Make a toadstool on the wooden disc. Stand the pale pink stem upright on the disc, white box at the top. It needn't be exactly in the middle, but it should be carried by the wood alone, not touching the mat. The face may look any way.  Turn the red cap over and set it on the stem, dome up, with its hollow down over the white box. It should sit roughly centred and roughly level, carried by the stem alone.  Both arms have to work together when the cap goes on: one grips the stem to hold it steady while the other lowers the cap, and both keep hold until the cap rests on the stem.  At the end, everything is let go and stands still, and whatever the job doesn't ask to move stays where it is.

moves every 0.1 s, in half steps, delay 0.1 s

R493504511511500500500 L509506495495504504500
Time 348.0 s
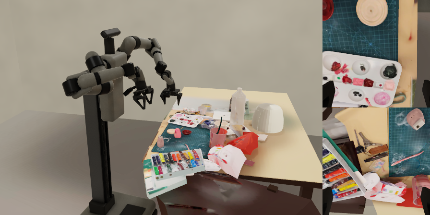C520 R479644645527596489534501594089e389609614 L515672732505600500406505533089e480586801

R485510524523500500500 L519512489489506506500
R479514535533498498500 L526520484486508509500
R476516539538498499500 L525526482485508512500
R473518542540500500500 L525526482483508512500e510508492
R473518542542500499500 L523524481481510513500e510508492
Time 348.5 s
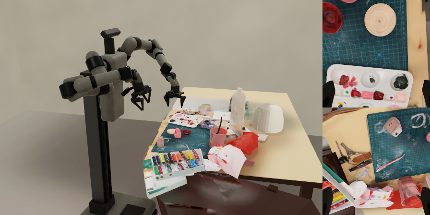C520 R475646651530595513534477591089e383614617 L520677728496599489408501539089e481589801

R473518544542498499500 L530518476482512509500
R473516542540498500500e471548521 L535516474482510509500
R475514541540498498500e472552523 L525526476481510513500
R484500538536498493500 L524530478482510515500
R484502533537500495500 L527530475481510513500
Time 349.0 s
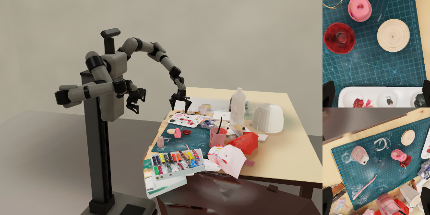C520 R469649661531584546531446578089e375624623 L529683723486596475412500548089e485595798

R479512535538500499500 L530530472481510513500
R479512535540500498500 L531532469481512513500
R483512534540498498500e483548530 L533534467481512513500
R490512531537500497500e491550527 L530538466483510512500
R500504523530500495500 L525536470485510512500
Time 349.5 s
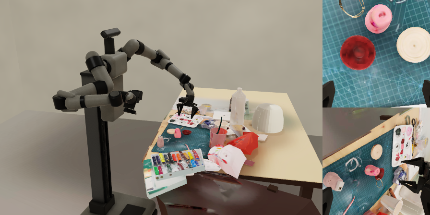C520 R464654669531563571531423555089e371631628 L538691717473589462417498556089e490607792

R501498519524498496500 L515526477488508509500
R503504514518500498500 L508522480489506506500
R507502512518500498500e507528512 L506520483489506506500
R507502512518500498500e509530512 L505520485491504505500
R508502505512500498500 L504518488493504505500
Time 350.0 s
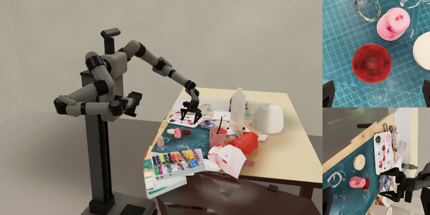C520 R465655674531548582529413540089e371637631 L541697713466583457420498560089e492617785

R508500504510500498500 L502512489494504502500
R503498503508500499500 L504506494
R503498503506500500500e503518509 L501504496496502501500
R504498505508500499500e504520511 L501506497
R505500502508500497500 L501510496496502501500
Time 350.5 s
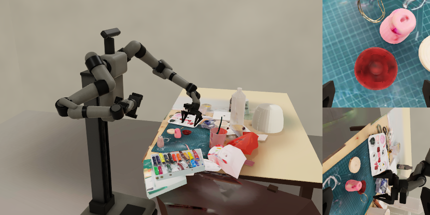C520 R465655675531543585528411535089e373640632 L541699711463581455421499562089e493620783

R505500502508500497500 L500510494494504502500
R506500504508500499500 L500508494
R505498502 L499506496
R503498501
R503496501
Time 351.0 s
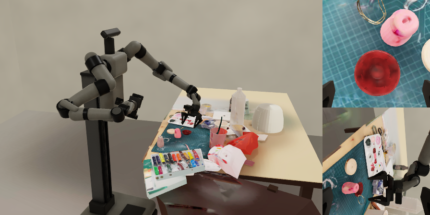C520 R466656675531540586528409532089e373642633 L541701710462580454422499563089e493622781

hold
hold
hold
hold
hold
hold
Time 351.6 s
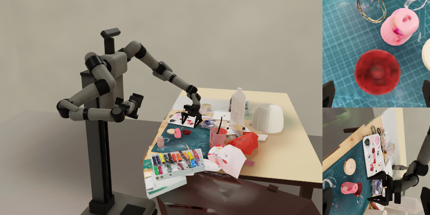C520 R466655676531539587527409531089e374642633 L541701710462580454422499563089e493623780

hold
L495516493500500500491
L491530488500500500491
L488534483499500503495
L493526486
L500512489
L501508491
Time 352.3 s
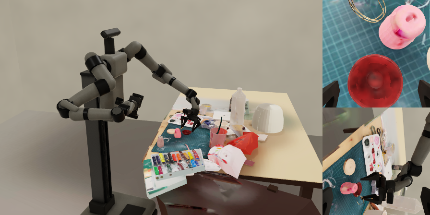C520 R466655676531539587527409531089e374642633 L539707708460580454423498564080e493626778

L501510491
L497512492
L497512492
L499510492
L499510492
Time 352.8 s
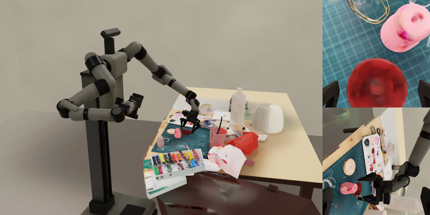C520 R466655676531539587527409531089e374642633 L538710707460580454423498564080e493628777

L499508492
L501504496
hold
L504498499
L504498499
L504498499
L504498499
L504498499
L504498499
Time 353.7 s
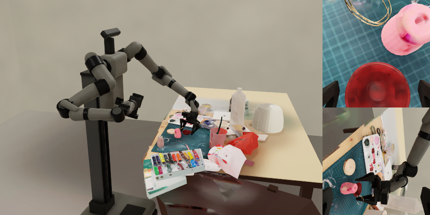C520 R466655676531539587527409531089e374642633 L537711706460580454423498563080e493629776

hold
hold
L502500499499500498494
L502500499499500498494
L500500500500500500489
L499500498500500500489
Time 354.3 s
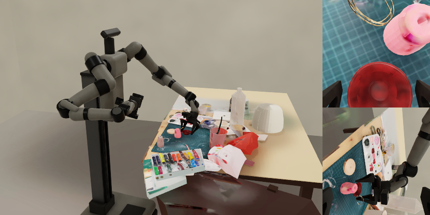C520 R466655676531539587527409531089e374642633 L538711706461580453423499563071e493629776

L500500500500500500489
L500500500500500500489
L500500500500500500489
L500500500500500500489
L500500500500500500494
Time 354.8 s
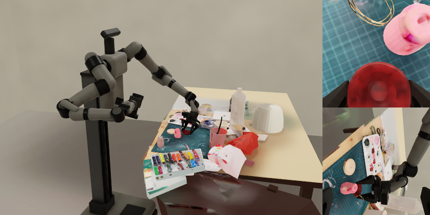C520 R466655676531539587527409531089e374642632 L538711706461580453423499563058e493629776

L500500500500500500494
R510500503506500500500 L503472508495498510494
R520498508513500502500 L507442514490496519505
R514498503507500502500 L507456514494498513500
R518496504509500501500 L502452512493498515500
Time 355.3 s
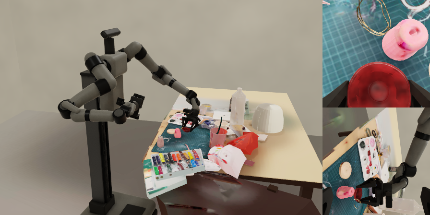C520 R468655677530534589528407526089e376643632 L538705707457574449421497562058e493628777

R526498507516498503500 L487436505486498526500
R523498504511500502500 L491448503489498521500
R527494503511500500500e526516501 L488450502489496523500
R531494508520500501500e534522505 L475438496486494533500
R535498509520498501500 L472432493483494534500
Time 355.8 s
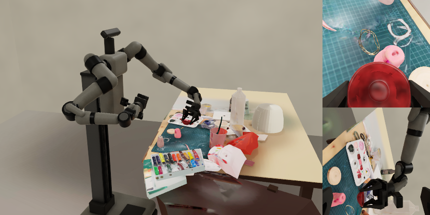C520 R475654680529520594530405511089e383646631 L535690706444556439421487560058e493625780

R534496507518498502500 L471436496483494534500e498478518
R535492509519498499500 L468440495483494536500e499480515
R535492509522500501500 L469442496484496538500
R538492510522500501500 L475438494481496535500
R539492509522498501500 L472444493481496535500
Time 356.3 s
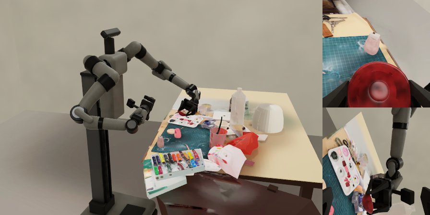C520 R483654682527503596533406494089e393651632 L529673704436526428424473559058e491622785

R546492509522498501500 L471452496483496536500
R550490507522498501500 L471454498484496538500
R554486508521498499500 L473454497482496538500
R558484507523500500500 L471458496481496537500
R560484508523500500500 L471458498481496537500
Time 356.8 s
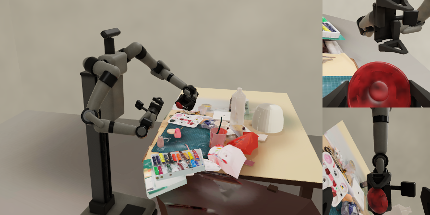C520 R496654685526486596535409477089e407655635 L524660702437493422430461560058e489622789

R561486510523498500500 L473458497481496537500
R561482510523498500500 L477458496483496536500
R555482510521500499500 L477462496484496533500
R535486509515500499500 L484476497489496523500
R526488512513498500500 L487480498492498520500
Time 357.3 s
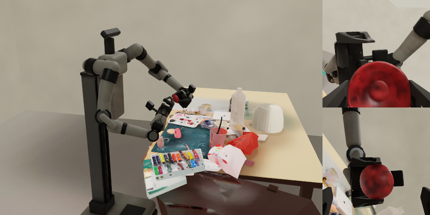C520 R509652689525470592537415462089e421656640 L519650701446466423439453564058e486623792

R523488511513498500500 L489478498492498520500
R521486511511500500500 L488478496492498518500
R518488508509500501500 L489486498494498517500
R515492505509500501500 L489490500497500514500
R509496501e508508516 L494496500499500509500
